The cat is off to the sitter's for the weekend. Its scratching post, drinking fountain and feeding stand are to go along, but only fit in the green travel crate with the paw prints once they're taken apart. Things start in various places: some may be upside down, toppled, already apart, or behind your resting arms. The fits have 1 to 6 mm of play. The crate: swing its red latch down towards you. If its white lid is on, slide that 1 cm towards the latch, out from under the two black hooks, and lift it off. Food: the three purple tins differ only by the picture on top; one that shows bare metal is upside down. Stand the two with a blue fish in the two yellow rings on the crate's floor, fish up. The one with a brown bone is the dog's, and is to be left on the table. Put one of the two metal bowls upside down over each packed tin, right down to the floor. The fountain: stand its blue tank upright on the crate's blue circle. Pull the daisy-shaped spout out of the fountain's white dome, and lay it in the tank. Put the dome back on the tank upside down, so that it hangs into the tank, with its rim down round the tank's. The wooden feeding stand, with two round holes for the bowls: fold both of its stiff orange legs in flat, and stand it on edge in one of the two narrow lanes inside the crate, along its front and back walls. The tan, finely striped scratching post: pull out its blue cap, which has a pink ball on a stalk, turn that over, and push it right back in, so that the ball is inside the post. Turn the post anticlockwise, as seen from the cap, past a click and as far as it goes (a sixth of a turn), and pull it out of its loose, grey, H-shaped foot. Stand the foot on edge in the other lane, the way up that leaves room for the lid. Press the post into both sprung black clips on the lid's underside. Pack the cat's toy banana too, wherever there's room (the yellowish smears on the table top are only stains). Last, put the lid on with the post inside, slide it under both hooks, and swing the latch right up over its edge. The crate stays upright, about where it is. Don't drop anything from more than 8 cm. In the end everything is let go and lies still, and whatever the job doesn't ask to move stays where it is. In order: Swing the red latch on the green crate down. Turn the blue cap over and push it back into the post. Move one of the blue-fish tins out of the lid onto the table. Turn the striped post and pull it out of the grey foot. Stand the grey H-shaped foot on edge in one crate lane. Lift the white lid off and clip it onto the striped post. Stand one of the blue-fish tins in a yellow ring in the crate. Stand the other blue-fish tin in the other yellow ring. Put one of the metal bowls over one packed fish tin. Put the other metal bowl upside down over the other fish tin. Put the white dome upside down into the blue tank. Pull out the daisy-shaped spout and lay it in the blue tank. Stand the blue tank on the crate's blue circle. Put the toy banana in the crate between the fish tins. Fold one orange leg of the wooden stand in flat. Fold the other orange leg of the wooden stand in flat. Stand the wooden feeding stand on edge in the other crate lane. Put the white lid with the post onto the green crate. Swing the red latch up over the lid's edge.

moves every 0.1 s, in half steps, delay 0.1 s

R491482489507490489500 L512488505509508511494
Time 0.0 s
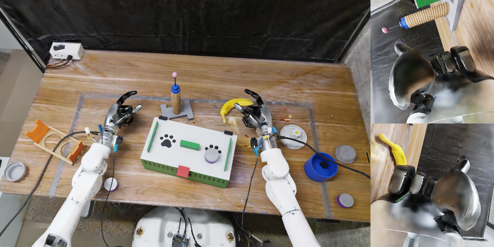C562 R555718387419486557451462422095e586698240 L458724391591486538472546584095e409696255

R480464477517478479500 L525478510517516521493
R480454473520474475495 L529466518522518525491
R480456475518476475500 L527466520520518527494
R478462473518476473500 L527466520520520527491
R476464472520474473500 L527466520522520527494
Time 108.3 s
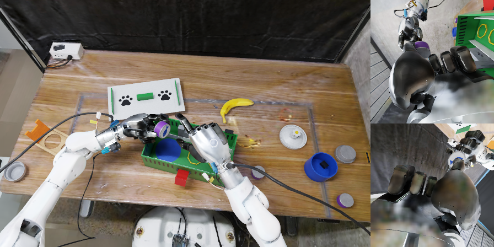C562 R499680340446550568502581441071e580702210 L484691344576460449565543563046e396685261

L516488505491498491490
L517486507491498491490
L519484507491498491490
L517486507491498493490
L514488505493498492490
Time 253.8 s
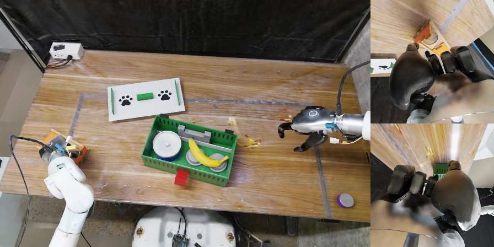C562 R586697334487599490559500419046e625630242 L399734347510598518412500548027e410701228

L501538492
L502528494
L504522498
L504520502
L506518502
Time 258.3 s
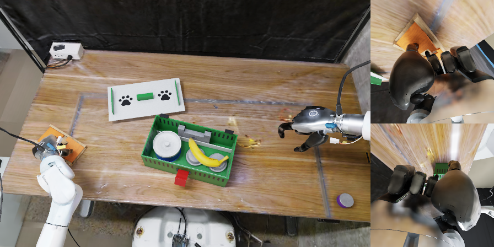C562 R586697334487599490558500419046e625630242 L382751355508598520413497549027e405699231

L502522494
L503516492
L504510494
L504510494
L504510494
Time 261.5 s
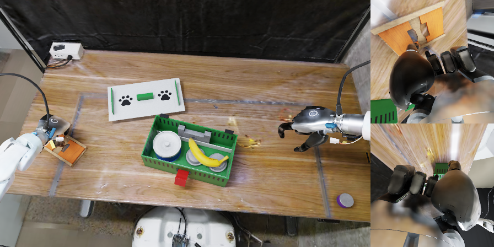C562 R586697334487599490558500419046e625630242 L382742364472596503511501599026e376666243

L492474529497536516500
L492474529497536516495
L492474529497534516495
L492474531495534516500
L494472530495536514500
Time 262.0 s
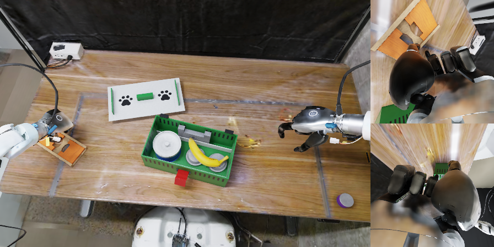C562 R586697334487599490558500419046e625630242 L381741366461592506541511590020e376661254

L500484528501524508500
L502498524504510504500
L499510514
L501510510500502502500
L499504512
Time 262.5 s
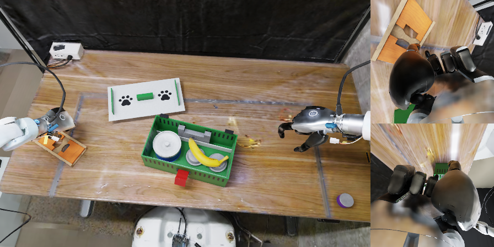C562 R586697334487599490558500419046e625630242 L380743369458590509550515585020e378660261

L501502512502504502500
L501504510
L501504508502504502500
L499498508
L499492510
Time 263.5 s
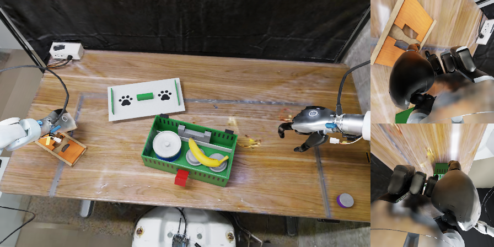C562 R586697334487599490558500419046e625630242 L381746369457590510552515584020e379661263

L498494506
L498494504
L498496502
hold
hold
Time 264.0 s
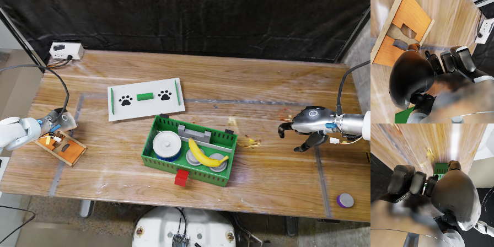C562 R586697334487599490558500419046e625630242 L381745370457590511553515584020e379661263

hold
L500506500
L500512500
L500514500
L502518500
L504518500
L504516500500500498500
L504516500
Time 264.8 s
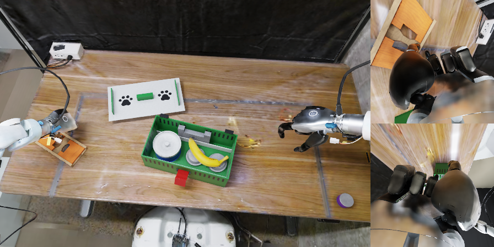C562 R586697334487599490558500419046e625630242 L380748370457590511553514584020e380662263

L502518500
L502516500
L504516500
L502516500
L504516500
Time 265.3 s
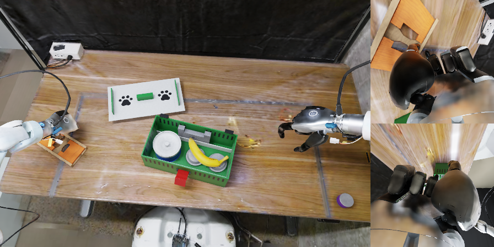C562 R586697334487599490558500419046e625630242 L380751370457590511553514584020e381663264

L504516500
L504516500
L502516500
L502516498
L504516500
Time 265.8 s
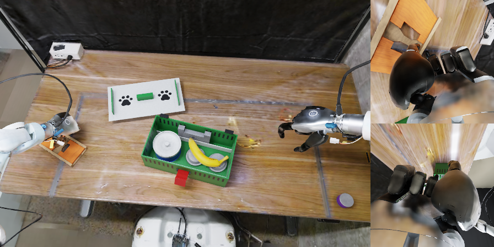C562 R586697334487599490558500419046e625630242 L380754370457590511552514584020e382664264

L504516500
L504512498
L504504500
hold
hold
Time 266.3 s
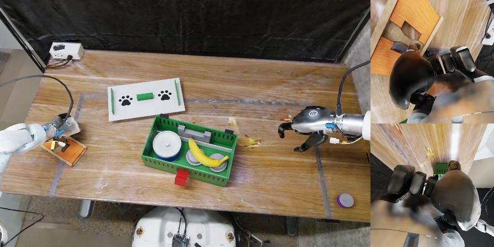C562 R586697334487599490558500419046e625630242 L380756370457590511553514584020e382664265

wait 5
L500504500
L500506500
L498508498
L500500500
hold
hold
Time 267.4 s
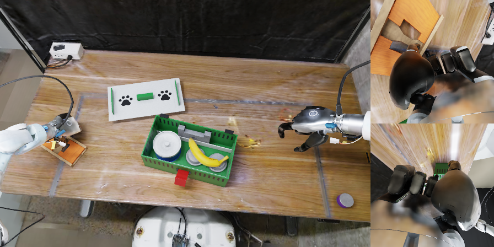C562 R586697334487599490558500419046e625630242 L380756371457590511552514584020e382665265

hold
hold
L500500498500500500491
L500500498500500500491
L500502498500500500487
L500504500500500500492
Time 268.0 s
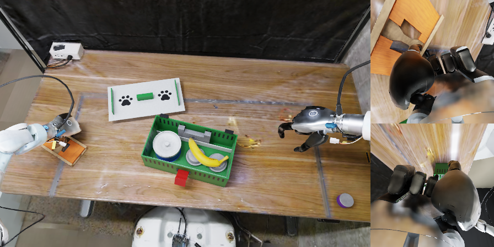C562 R586697334487599490558500419046e625630242 L381756371457590511553514584007e382665265

hold
hold
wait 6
R475488510494508502500 L504474498502502500497
R447476520486514505500 L508446495504502500497
R431470519486512507500 L508430497506502500497
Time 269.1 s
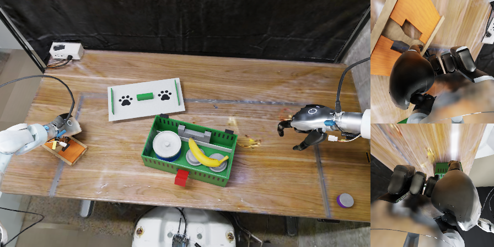C562 R582695337484598486553496415046e625629243 L383753370458590512553514583007e381663262

R431472519486512507500 L514426499514506499497
R435474519486512507500 L528430494520510497497
R433474519486510505500 L535434488520512497497
R453482511490506503500 L521458487512508499497
R451480511490506505500 L525458486512508499497
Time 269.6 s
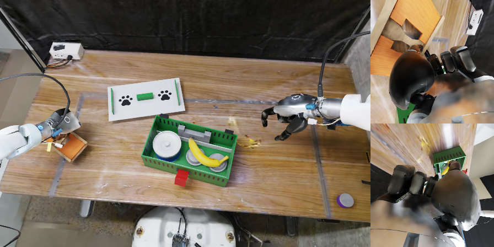C562 R568689341478595477544489411046e624629246 L389738369462588527559501581006e374657252

R445476520488512505500 L535448488518510499497e487490451
R431470521486512507500 L545436487520512499497e488496445
R451478511492506505500 L529460488512506497497
R453478513492506503500 L535466488514508497497
R445474520488512505500 L547460489518510497497e501524454
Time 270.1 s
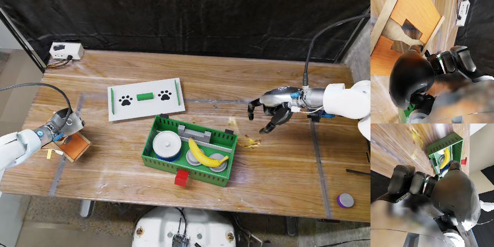C562 R558685346471591470533480408046e623628252 L397728367465585540564490576006e372656242

R427466523486512507500 L561452484520512497497e504536448
R429466521486512507500 L567458481522510494498
R429468521488510505500 L569462483522510494498
R431468521488510505500e479502546 L573468479520512495498
R451476513492506505500e486506531 L547478487514508497498
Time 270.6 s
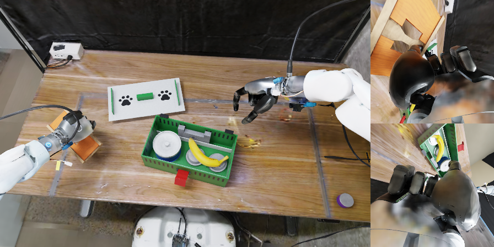C562 R544678351462585464523471407046e620626260 L411720363471578556570477568006e372662232

R451480511492506505500 L547478487514508495498
R445482514486512505500 L557472488518508497498
R431472519486512507500 L573468483520512495498
R451476513492506505500 L551478486514508495498
R453480513492508503500 L549482485514508497498
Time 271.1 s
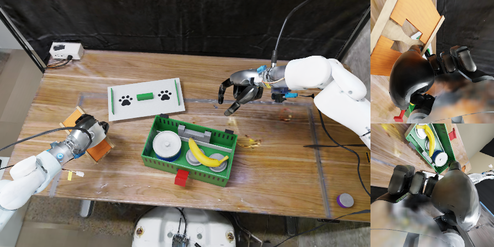C562 R530673355455579459516461409046e614626269 L425714360479569569574465557006e374667225

R445482516488512505500 L561476484518510497498
R429478517488512507500 L579474479518512495498
R449484512492508505500 L553484484512508495498
R448488508492508505500 L553482484514508495498
R441490510488512505500 L559476486518508497498
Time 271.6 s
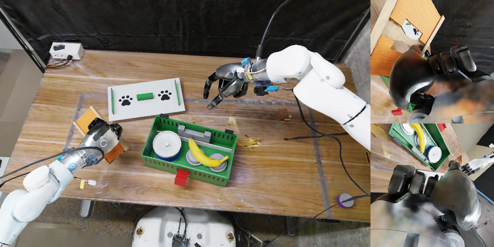C562 R519670358447573457507452412046e608624277 L437709357484559579577457547006e377671221

R426490507488512505500 L577474479518512495498
R446490504492506505500 L553482484512508497498
R446492504492506505500 L551480486514508497498
R440496508488514505500 L561474486518510497498
R424496503486514507500 L575472481520512495498
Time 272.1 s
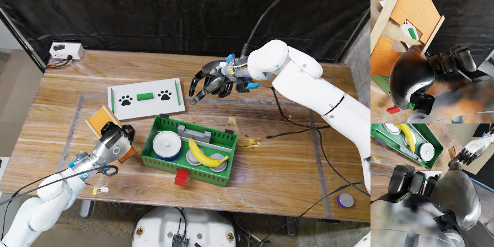C562 R505669360439566456499444417046e601624284 L452705353492548588580450535006e379675219

R444498500490506505500e466516528 L553478488514508495498
R453510491496502502500e473522520 L551478488514508495498
R451524483496504502500 L561472488518510495498
R440532474494502502500 L575470483520512495498
R456522479 L551478488514508495498
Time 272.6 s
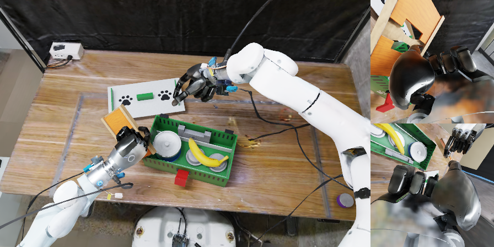C562 R493673359435562456496439421046e595627289 L466700349500534594580444520006e383680219

R479508489 L549476489514508495498
R494500498 L559470488518510497498
R496498500 L567470485518512495498
L549478491514508495498
L540482493512506497498
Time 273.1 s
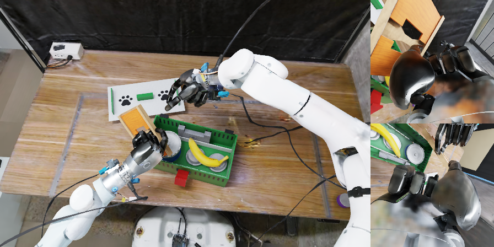C562 R490674357435561455496438421046e593629290 L479695346508522597580440507006e388685221

L536482494510506497498
L534480494510504497498
L528482494510504497498
L524486494508504497498
L518488499506502498498
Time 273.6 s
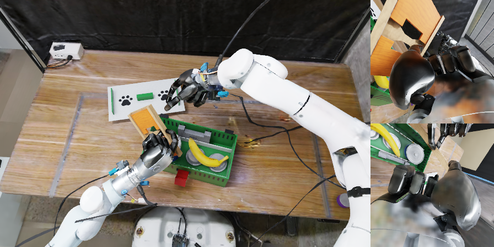C562 R490674357435561455497439421046e593629291 L487693344512515598579439499006e391689222

L514488499504502498498
L514488499504502498498e499500510
L514488499506502500498
L514490497506504500498
L508492499
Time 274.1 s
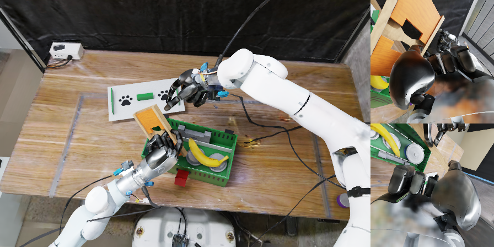C562 R490674357435561455497439421046e593629291 L491692343514512598578438496006e392690223

L502492502
L500492502
L500494502
L498494502
L498496500
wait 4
R491514493496500504500
R485526487494500506500
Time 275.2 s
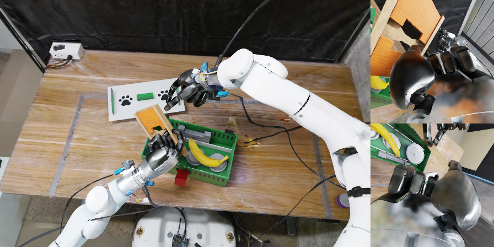C562 R490674357435561455497438421046e593630291 L491691343515511598578438495006e392690224

R483532483492498507500
R487522485494498504500
R487514489
R487512491
R487510489
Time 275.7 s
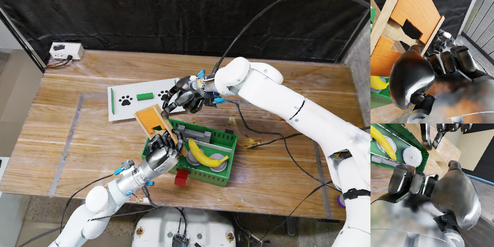C562 R486679355433557453499436423046e593634290 L491691343515511598578438495006e392690224

R487510489
R487508489
R487508489
R489508491
R496504494500498500460
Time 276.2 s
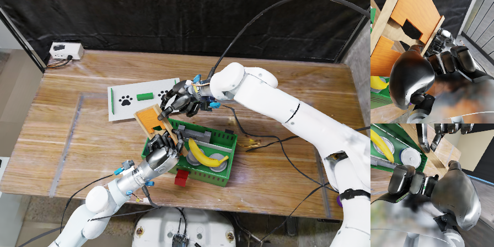C562 R484681353433557453499436424046e592636291 L491691343515511598578438495006e392690224

R498502496500498500460
R500500498500500500480
R502502500500500500485
R502502500500500500485
R500502500500500500485
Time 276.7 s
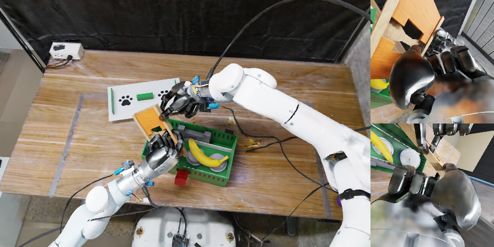C562 R483681352433557452500435424019e592636291 L491691343515511598578438495005e392690224

hold
hold
hold
hold
L502498500500500500517
L502498500500500500517
L502498500500500500510
L498504502
L498506502
L500504502
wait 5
L496498470
L492496440
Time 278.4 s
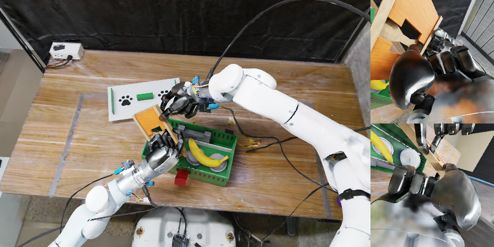C562 R483681352433557452500435424019e592636291 L491690342515511598578438495015e391689222

L491498434
L489474455492496497500
L486446473485494491500
L489424493485494489500
L491426509483494489500
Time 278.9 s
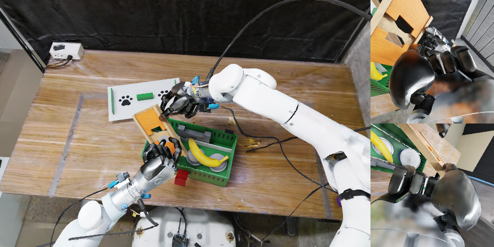C562 R483681352433557452500435424019e592636291 L488682333512519597575433504015e387684216

L493422519483494489500
L497440512494496494500
L495438514494496494506
L493438521485494489506
L492414525487492489500
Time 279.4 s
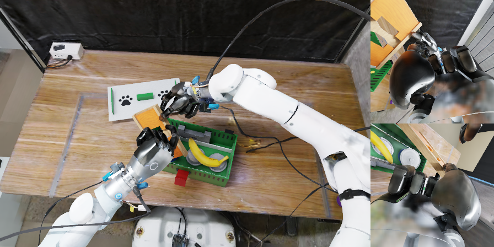C562 R483681352433557452500435424019e592636291 L486669337509533594568429518019e385682221

L495438516496496494500e495496536
R509508491503496488490 L490442527495494492500e497498546
R517516483506492476490 L485450541483492489500
R513512481506490476490 L485440541487492489500
R509508479508490477490 L481446551489492489505
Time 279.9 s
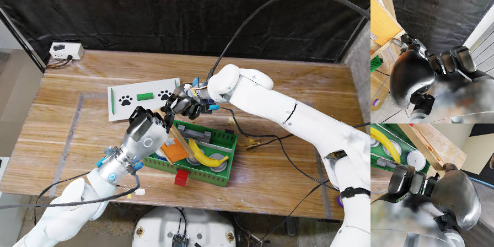C562 R486684350442565451495437422019e591632292 L484657345507545589560427532020e385682234

R513512479508490475490 L478464564485492487505
R510512477506490476490 L474470566485492489500
R511512479506490478490 L476478566485492489500
R511512481508490477490 L477484570485492489500
R513514481506490476490e479452509 L475490574485492487500
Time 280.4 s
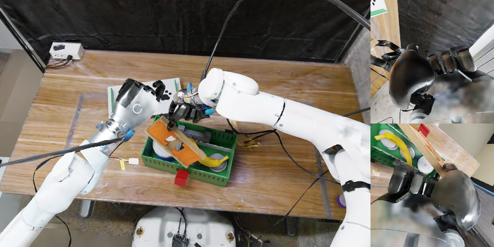C562 R491688345460578452488444418019e587624294 L478653360506558582550427547023e388682248

R505506486505492484490e482458507 L483492549491494493500
R507504489507494483490 L483494549489494493505
R513510487507492479490 L482496559485494489505
R513516479506490476490 L473494574483492487500
R507508485505494484490 L483492549489496491500
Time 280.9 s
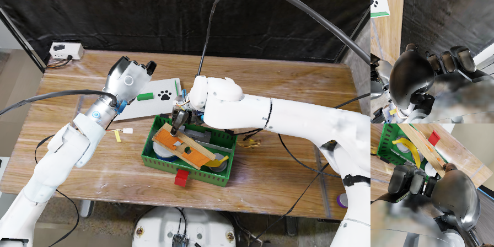C562 R494691341478586453484449415019e582616295 L473652374507567574541430559027e391681259

R505508486505492484490e474460504 L483492549489494493500
R511512485507492479490e468452504 L482498559483494489500
R517514483508490473490 L477498574481492487500
R509506491507494483490 L483492549489494493500
R507514487505492484490 L487504545489494491505
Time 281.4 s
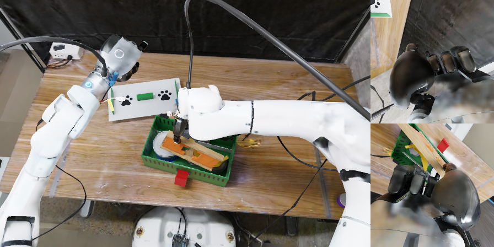C562 R496694337494590456482456412019e575608297 L468652388509575566532435569027e395678269

R513524483504492478490e460470503 L486520553481494485505
R511524481505492480490e456466503 L482526553481492487500
R505538490505494488490 L485534543483492487500
R504554498504496494490 L490552535479492485500
R503560490500498494490 L492556529479492487500
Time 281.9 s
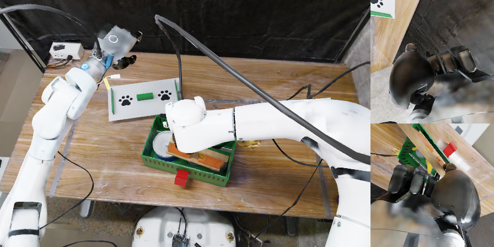C562 R499702335507591460481462410019e569605298 L464660398514583554521445581031e399677275

R501564490e483522509 L495558520483492489500
R498564494e484520507 L499566516483492487500
R502566496 L499578512479492487500
R502546496 L500558506485496491500
R497524492 L498554506487496491500
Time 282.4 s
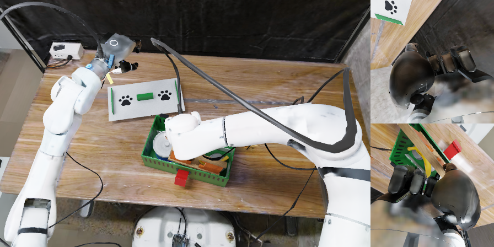C562 R499716334509591459480462410019e566611299 L463675402518589542511455589031e404680276

R496506498e490480499 L499566510483494489500
Re488470497 L497582512479492487500
R504496506 L500556506485496491500e504504500
R503496508 L498556506487494491505e502502500
L495564510485492491505
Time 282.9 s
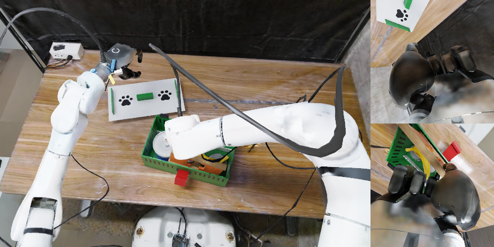C562 R499716334509591460480462410019e564609299 L463688405525591532503466594033e406682276

Re490476495 L493580513479492489500
Re488470495 L500554506485496491500
R504496506 L501550508487496491500
R502498506 L499558512485494489500
L497576512481492489500
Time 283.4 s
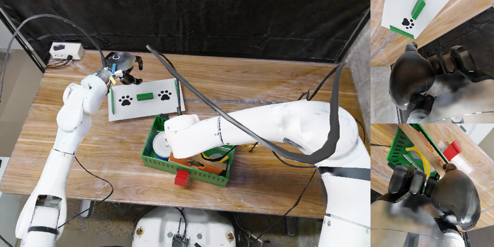C562 R499716334509591460480462410019e563606299 L461704407531593521496479598035e409682277

Re490474495 L501552508487494493500
Re487472493 L501550508487494491500
R504496504 L499558512485494487500
L497570512481492489500
L499550508487494493500
